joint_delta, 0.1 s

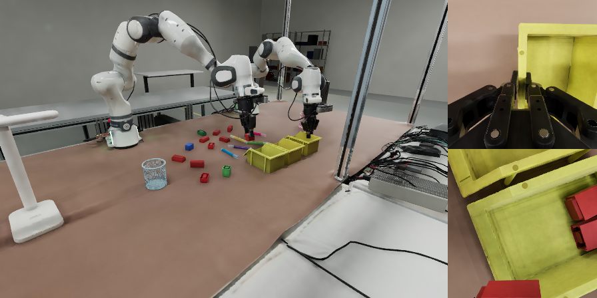R joints 30 28 3 -102 -12 141 -24, 598 -150 137, 20 1 -98, 90 -39 18, 42. L joints -20 48 -7 -78 9 138 -25, 713 208 72, 14 -8 -99, -6 -100 7, 10. Camera 1295 -925 505, -69 61 -40, 66 75 0

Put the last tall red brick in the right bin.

R500605509671454440366460 L500500500500500500500490
